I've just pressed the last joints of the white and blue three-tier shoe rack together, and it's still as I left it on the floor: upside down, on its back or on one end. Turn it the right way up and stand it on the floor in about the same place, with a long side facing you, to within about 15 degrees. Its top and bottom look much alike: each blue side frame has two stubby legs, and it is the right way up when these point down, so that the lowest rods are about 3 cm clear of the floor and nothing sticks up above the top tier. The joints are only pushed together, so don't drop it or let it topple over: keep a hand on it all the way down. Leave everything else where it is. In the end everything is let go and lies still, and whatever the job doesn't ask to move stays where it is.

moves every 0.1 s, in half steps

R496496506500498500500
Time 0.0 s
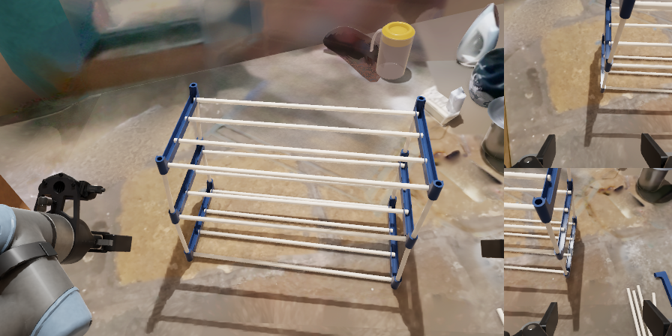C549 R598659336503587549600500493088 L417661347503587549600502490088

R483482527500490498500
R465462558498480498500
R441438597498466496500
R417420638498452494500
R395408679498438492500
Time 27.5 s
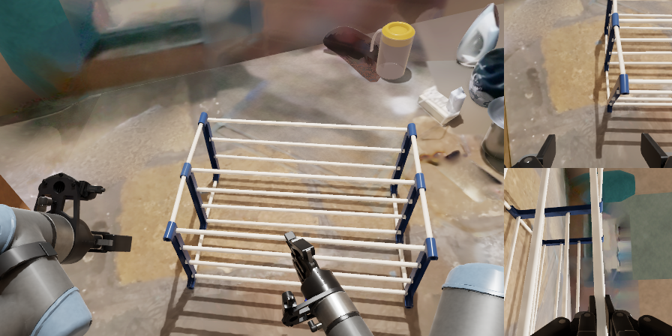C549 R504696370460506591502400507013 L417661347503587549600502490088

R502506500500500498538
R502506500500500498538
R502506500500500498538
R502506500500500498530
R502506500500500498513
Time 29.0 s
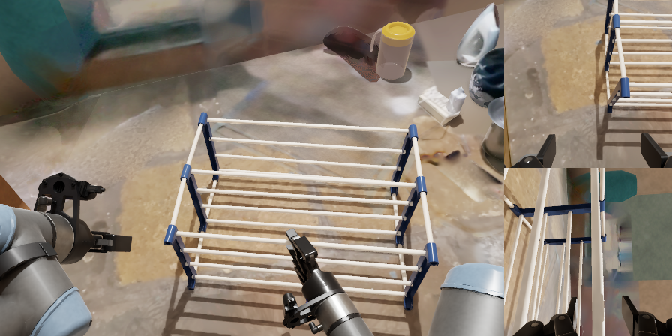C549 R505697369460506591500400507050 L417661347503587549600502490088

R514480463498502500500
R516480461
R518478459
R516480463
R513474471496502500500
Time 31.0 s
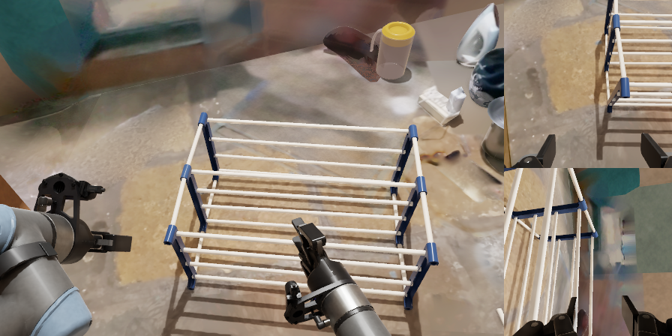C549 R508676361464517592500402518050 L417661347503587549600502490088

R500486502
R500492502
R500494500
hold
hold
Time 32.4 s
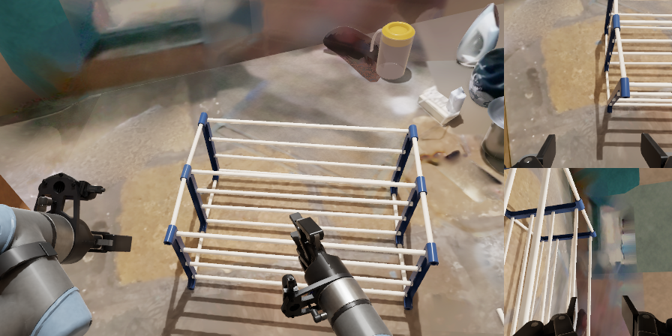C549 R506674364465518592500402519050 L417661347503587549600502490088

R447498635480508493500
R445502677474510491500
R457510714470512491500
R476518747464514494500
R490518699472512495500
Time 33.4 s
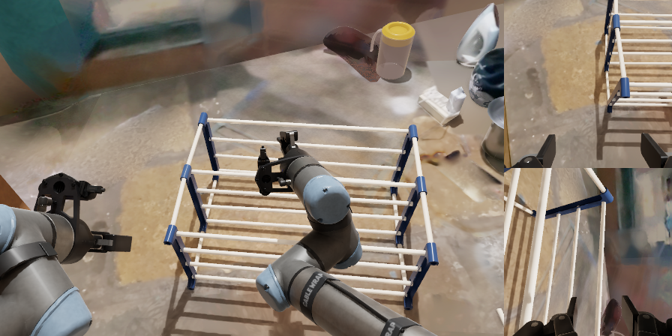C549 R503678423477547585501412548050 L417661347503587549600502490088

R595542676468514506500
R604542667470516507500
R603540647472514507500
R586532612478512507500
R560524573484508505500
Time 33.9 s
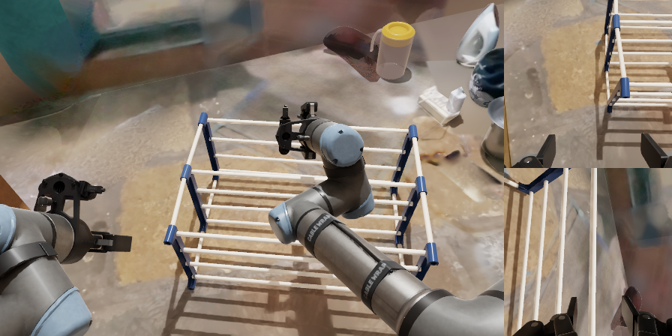C549 R517683446481558580507420560050 L417661347503587549600502490088

R536516542490504502500
R519510523
R511508511
R506506506
R504506504
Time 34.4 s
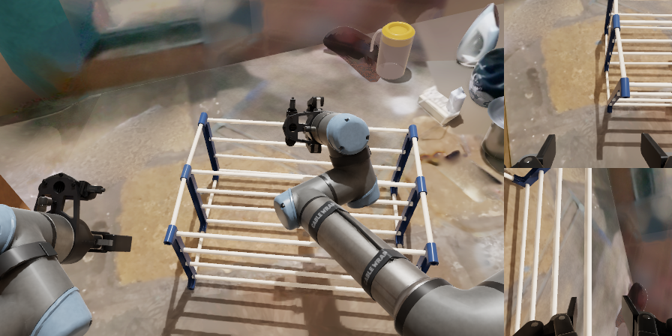C549 R520685450482560578509422562050 L417661347503587549600502490088

R502504502
hold
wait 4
R498510506
R497520512496502500500
R495530518
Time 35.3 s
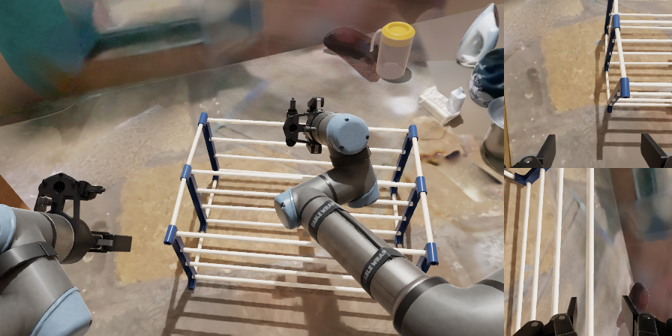C549 R520686450482561577509422563050 L417661347503587549600502490088

R493534522494504500500
R495528518494504500500
R495528518494504500500
R497526520494504500500
R497526520494502500500
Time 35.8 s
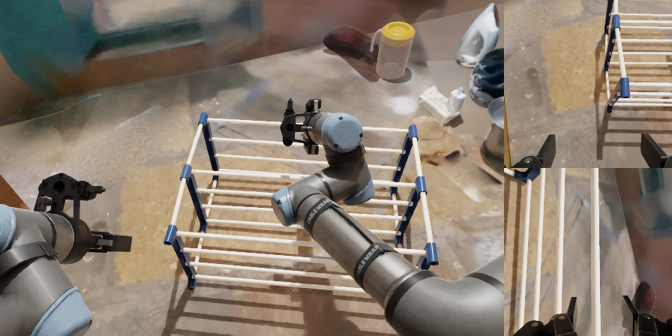C549 R519691453483563576510424565050 L417661347503587549600502490088

R497526520494502500500
R497524520494502500500
R497522518494502500500
R497518516494502500500
R497516514
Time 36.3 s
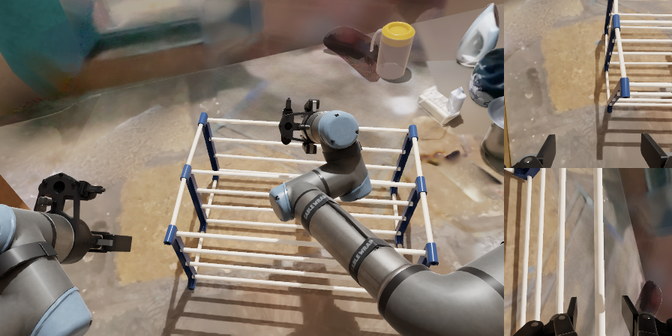C549 R519694456484565574510426567050 L417661347503587549600502490088

R497514514
R497512512
R499512512
R499510512
R498510510
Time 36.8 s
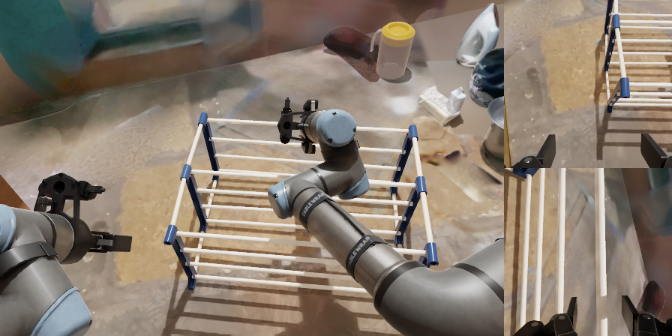C549 R518696458484566573511427568050 L417661347503587549600502490088

R498508510
R498508510
R498506508
R498506508
R498506508
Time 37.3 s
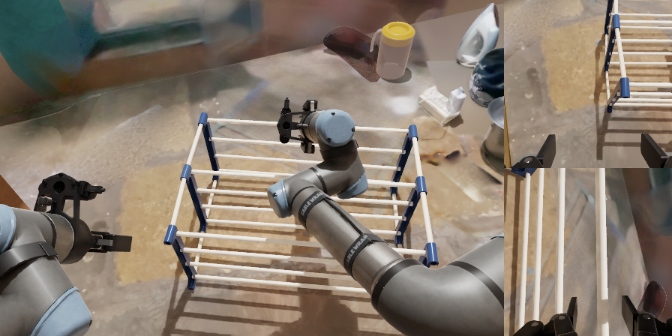C549 R518697459484566573511427568050 L417661347503587549600502490088

R498506508
R498506506
R500504506
R500504506
R500504506
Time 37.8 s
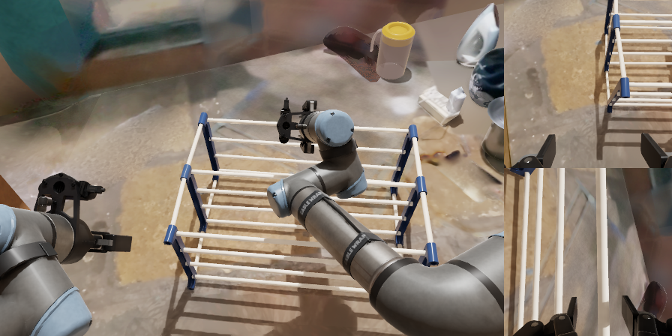C549 R518698460484566573511427568050 L417661347503587549600502490088

R498504508
R498506508
R498504506
R500504504500502502460
R500502502500502502460
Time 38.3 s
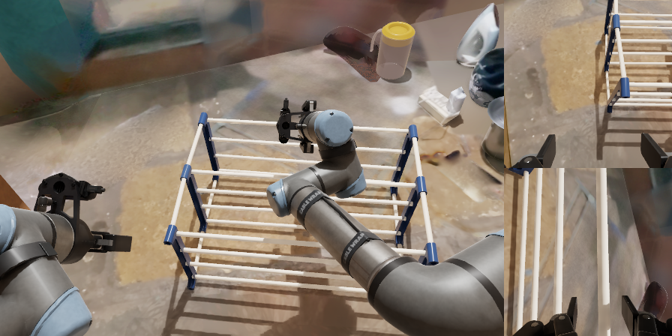C549 R518699461484566573511427568050 L417661347503587549600502490088

R500500502500502502460
hold
R500500502500500500462
R500500502500500500478
R500504498498500500488
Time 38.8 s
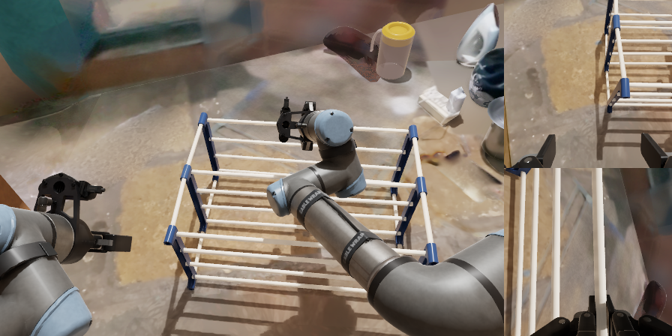C549 R518698461484566574512427567013 L417661347503587549600502490088

R500504498498500500488
R500504498498500500488
R500504498
R500504498
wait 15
R500492502504498498490
R500480504506498498490
R498468506510498498490
R498456510512500497490
R498448510514500497490
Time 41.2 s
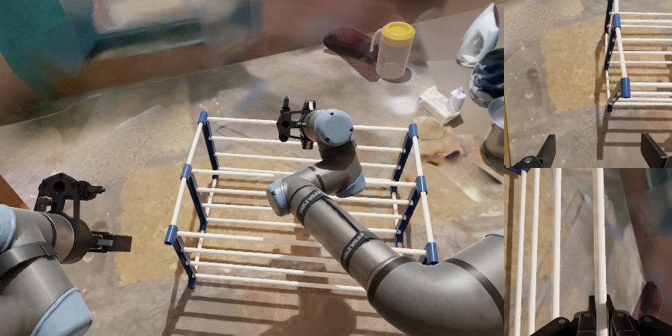C549 R518697462484564575511426566013 L417661347503587549600502490088

R499440512516500499490
R498448508514500499490
R498446508514500499490
R498446508514498499490
R498442510516498499490
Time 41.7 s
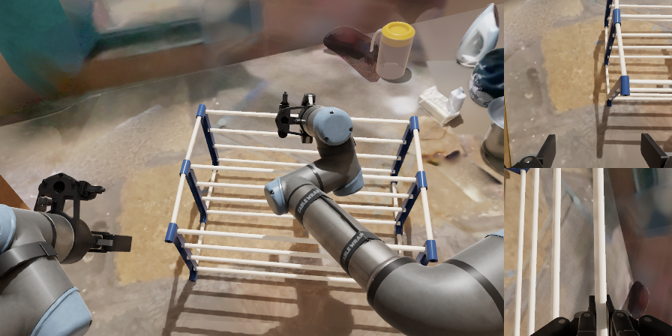C549 R518691463485560579510422561013 L417661347503587549600502490088

R499440512516498499490
R499438512516498499490
R499436512518500499490
R499436512518500499490
R498446508514500499490
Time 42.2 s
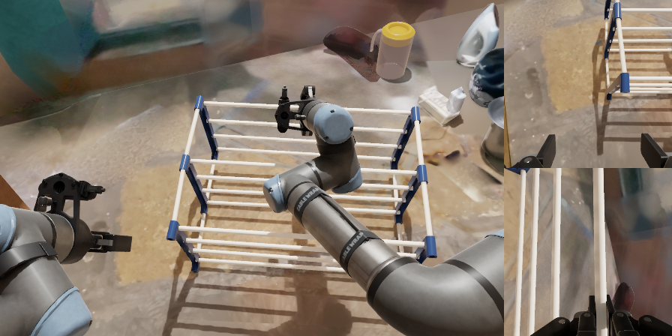C549 R518684465485554583509417555013 L417661347503587549600502490088

R498446508514500499490
R498446508516498499490
R498442510516498499490
R499438512518498497490
R499438512518498497490
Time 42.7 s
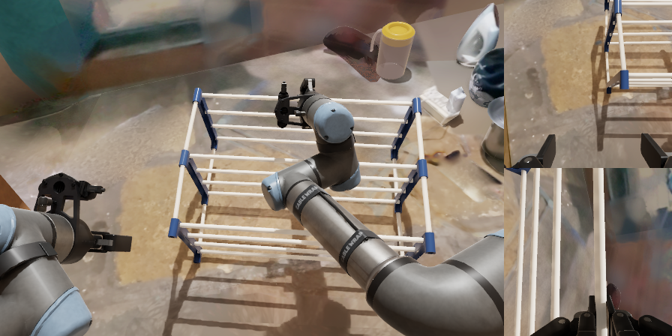C549 R517677467485548587508413549013 L417661347503587549600502490088

R499438512520498497490
R499442512520498499490
R498454510516498499490
R498454510516498499490
R497452512516498499490
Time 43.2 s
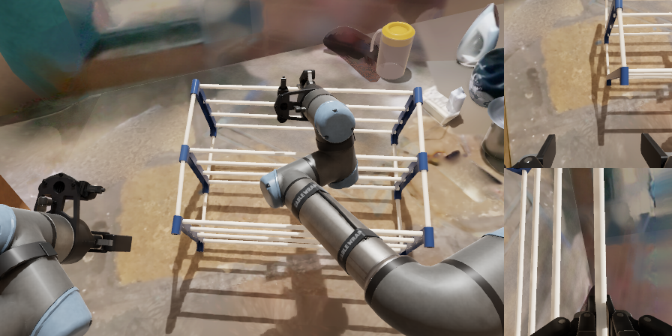C549 R517670468484540590507409542013 L417661347503587549600502490088

R499450512518498499490
R499446514520498499490
R499446514520498497490
R499444514520498497490
R499452512518500497490
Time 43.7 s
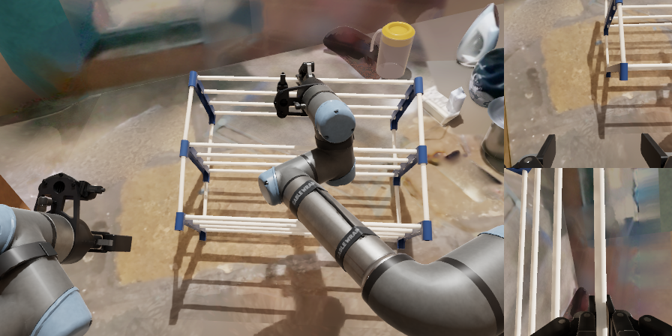C549 R517663470484532593505406533013 L417661347503587549600502490088

R499452512518498499490
R499452514520498499490
R499448514522498499490
R499446516524498499490
R499444516526498499490
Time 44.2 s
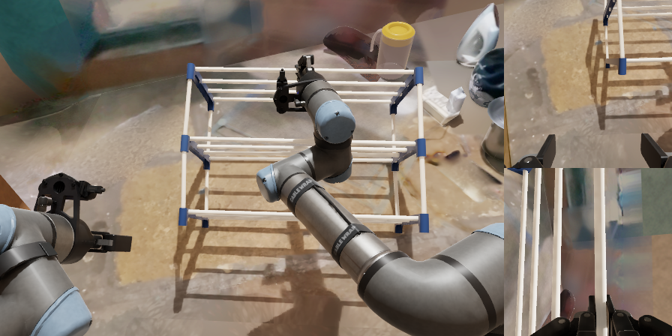C549 R516656473483523596504403524013 L417661347503587549600502490088

R499454512520498499490
R501454514522498499490
R499454516524498499490
R499452518528498499490
R499448520530498497490
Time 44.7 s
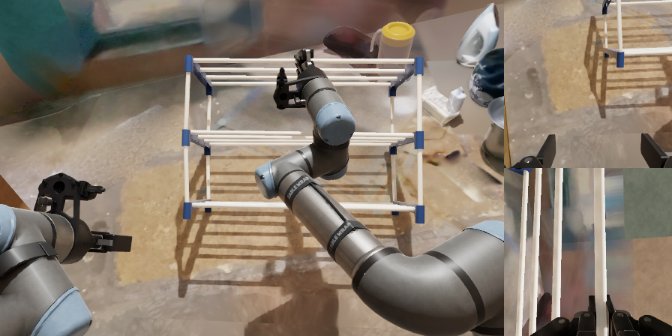C549 R516650475482512598503401512013 L417661347503587549600502490088

R499458514524498499490
R499458516528500499490
R499458518532500498490
R499460518532500498490
R501468514524500499490
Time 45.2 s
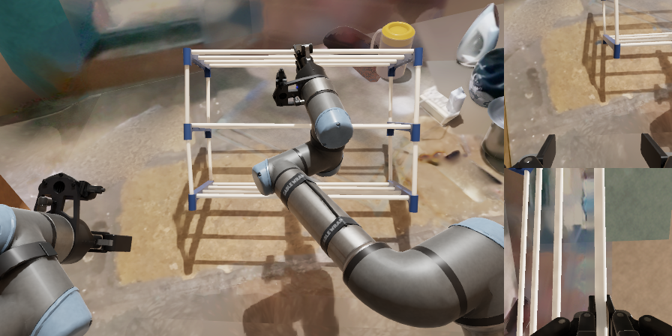C549 R516645478482498598502400498013 L417661347503587549600502490088

R500476508516500499490
R502484504510500500490
R502488500
R502490500
R502490498
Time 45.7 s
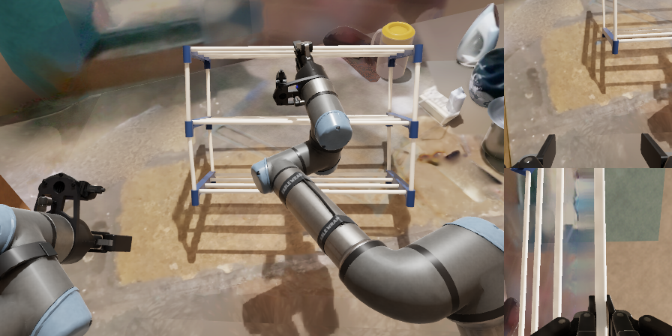C549 R516643479481493598502400493013 L417661347503587549600502490088

R502492498
R500494498
hold
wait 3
R499498488502500500490
R499498476506500500490
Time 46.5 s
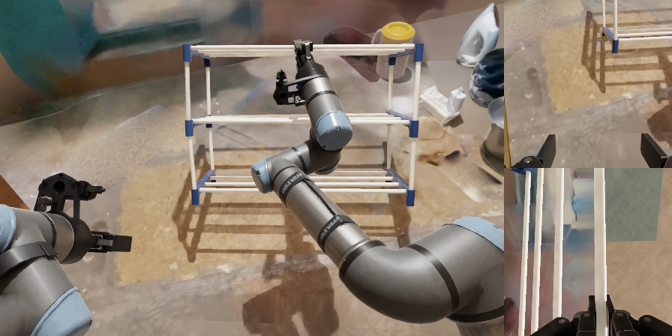C549 R516643479482492598502400492013 L417661347503587549600502490088

R498498464508500500490
R498498456510500500490
R498498452512500499490
R498498450512500499490
R498498454510500500490
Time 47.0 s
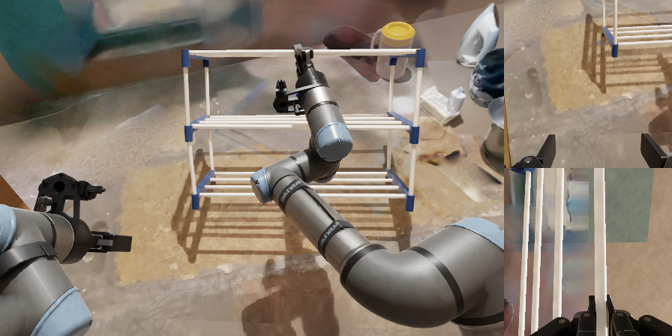C549 R515642473482487597502401487013 L417661347503587549600502490088

R498498454510500500490
R498500452510500500490
R498500450510500500490
R498500450512500497490
R497500448512500497490
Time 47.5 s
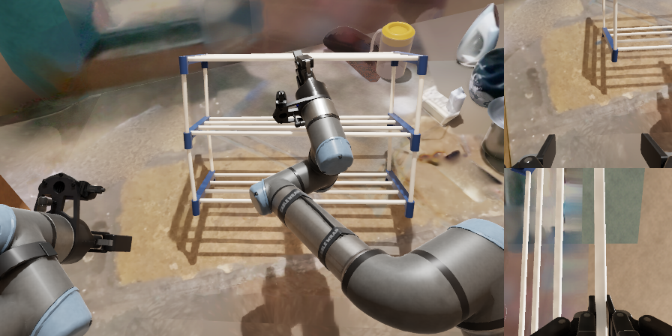C549 R515642466481481596501402481013 L417661347503587549600502490088

R497500448512500497490
R497500448512500499490
R498500450510500500490
R496502452510500500490
R496502452510500500490
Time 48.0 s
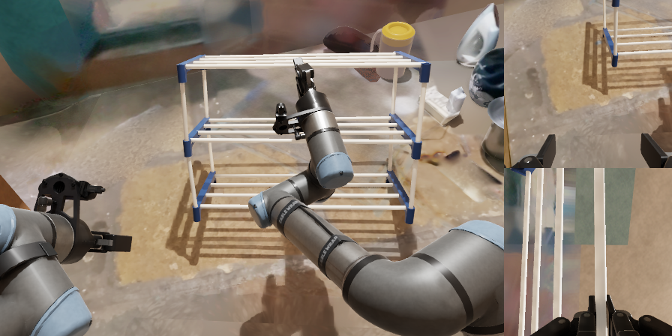C549 R515642458481476595501403475013 L417661347503587549600502490088

R496504450510500500490
R498504450512500499490
R497504448512500499490
R497504448512500499490
R497504448510500500490
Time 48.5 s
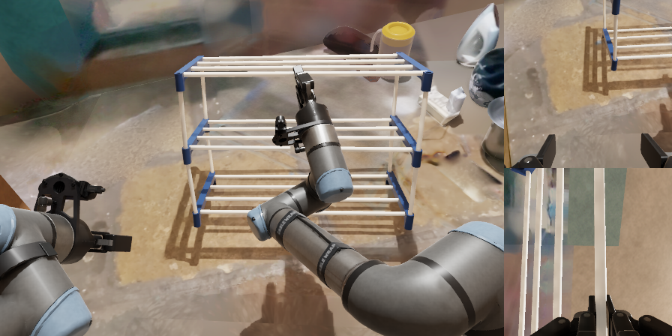C549 R514643451481470594500405470013 L417661347503587549600502490088

R498504452510500500490
R498504452510500500490
R498506452510500500490
R498506450510500500490
R498506450510500500490
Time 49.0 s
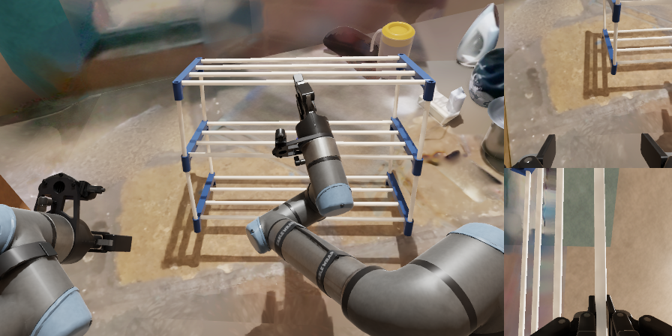C549 R514643444481465592500406465013 L417661347503587549600502490088

R497508448510500500490
R497508448510500500490
R497508448510500498490
R498506452510500498490
R498508452510500498490
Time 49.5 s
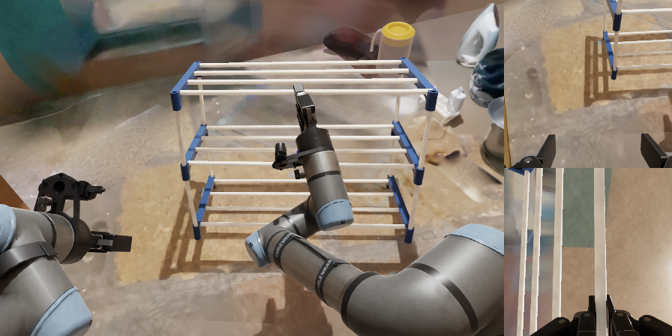C549 R513644436481461590500408460013 L417661347503587549600502490088

R496508452510500500490
R496510452510500500490
R496510450510500500490
R498512450510500500490
R498512450510500500490
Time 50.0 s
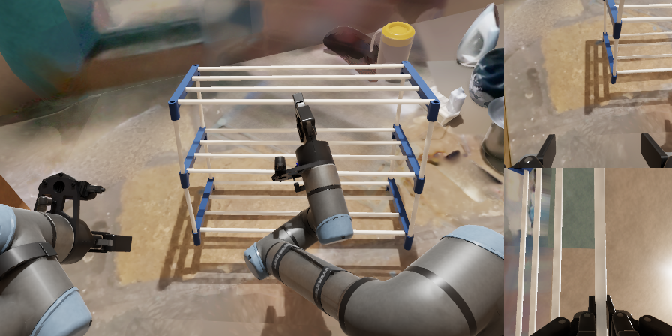C549 R513645429481456588499411455013 L417661347503587549600502490088

R498512450510500500490
R498512452510500500490
R498512452510500500490
R498514452510500500490
R498514452510500498490
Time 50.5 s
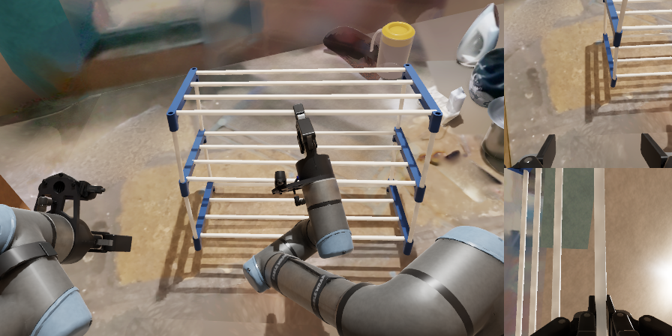C549 R513647422481451585499413450013 L417661347503587549600502490088

R496516452510500498490
R496516452510500498490
R496516452510500500490
R496516452510498500490
R496518454510498500490
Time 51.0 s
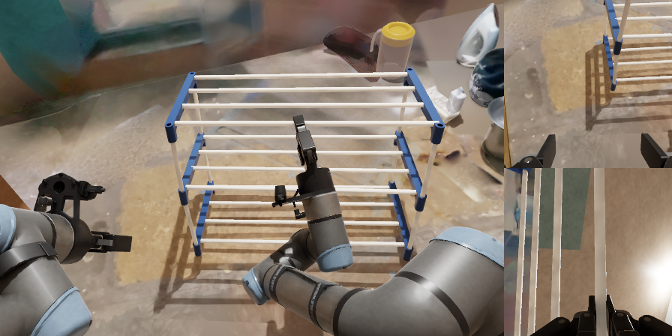C549 R512649415481447582499416445013 L417661347503587549600502490088

R496520454510500500490
R496522456510500498490
R496524454510500498490
R496526456508500498490
R496526458508500498490
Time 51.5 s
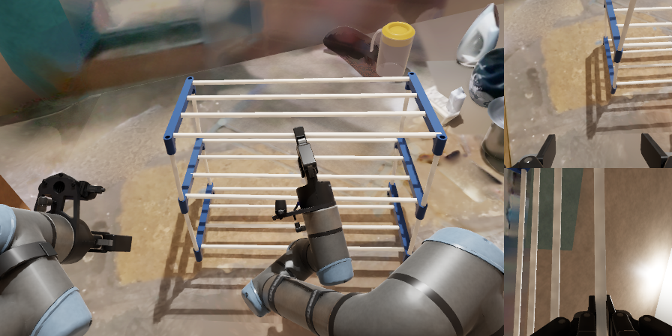C549 R512651408481442579499420441013 L417661347503587549600502490088

R496524460508500498490
R496524462508500498490
R496522466508500498490
R497522470506500498490
R497518474
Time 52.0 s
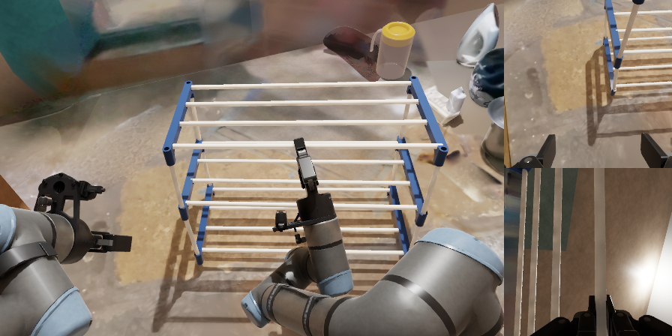C549 R512653402480439576498422437013 L417661347503587549600502490088

R497518478504500498490
R495518480
R495518482504500500490
R495516482
R495516484504500500490
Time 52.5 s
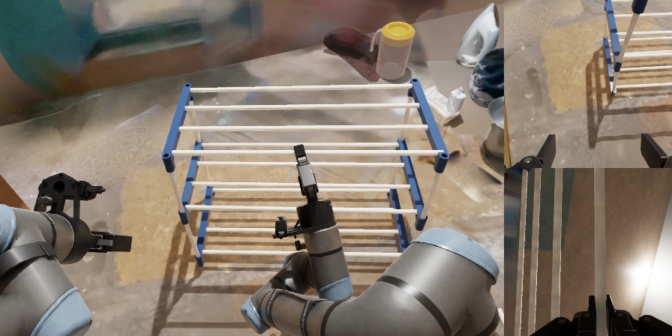C549 R511655399481437575499424435013 L417661347503587549600502490088

R497516486
R497514488
R498514490502500498490
R498514490
R498514492
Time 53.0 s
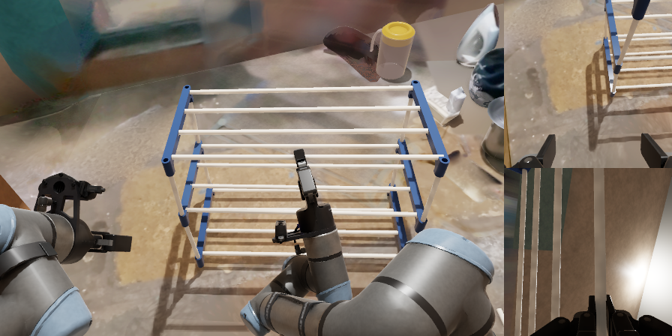C549 R511656397481435574499425434013 L417661347503587549600502490088

R498512492502500498490
R498512494
R498512494
R498512494
R498512494
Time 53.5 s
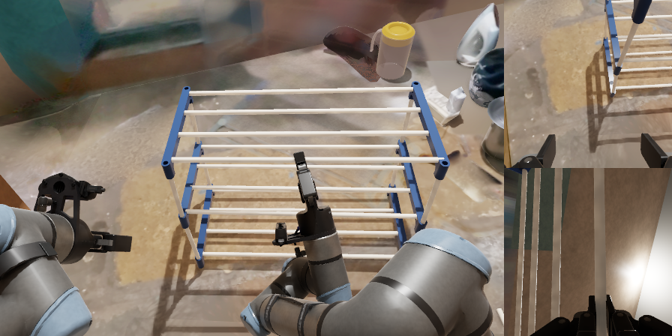C549 R511656396480434573498426433013 L417661347503587549600502490088

R498512494500500498490
R498512494
R498512494
R498512494502500498490
R498512494
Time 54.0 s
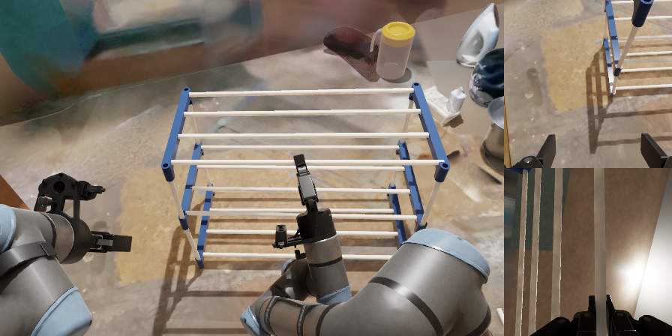C549 R511657394480434572498426432013 L417661347503587549600502490088

R498510496
R498510498
R498508500
R498508502
R498508502
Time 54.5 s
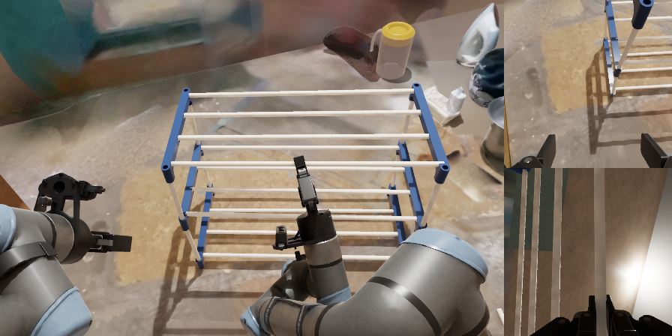C549 R511657394480433572498427431013 L417661347503587549600502490088

R498506502
R498506502
R498506504
R498506504
R498506504
R498506504
R498506504
R498504504
R498504504498500500538
R498504504498500500538
R498504504498500500538
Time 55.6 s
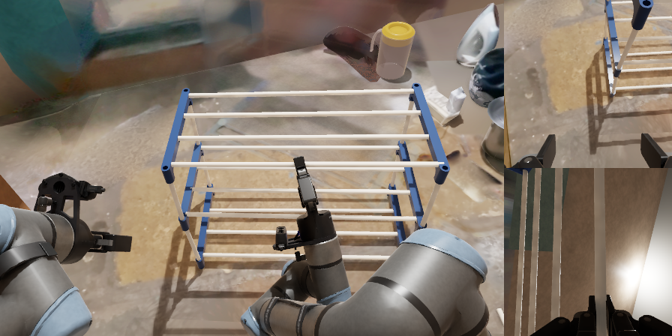C549 R511658394480433572498427432017 L417661347503587549600502490088

R498504504498500500538
R498500500500500500529
R500500500500500500513
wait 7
R502508492
R505516484
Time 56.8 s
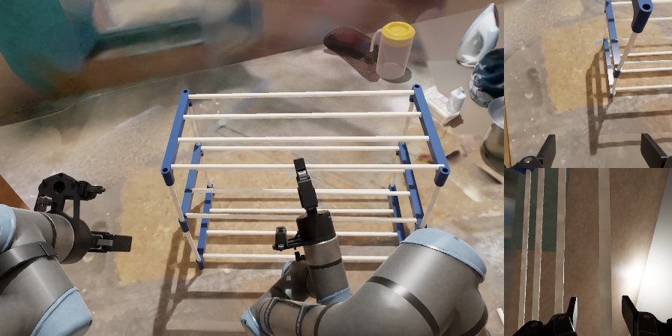C549 R511658394480434572498427432051 L417661347503587549600502490088

R507524476
R507526472
R508530468
R508530466
R508532466
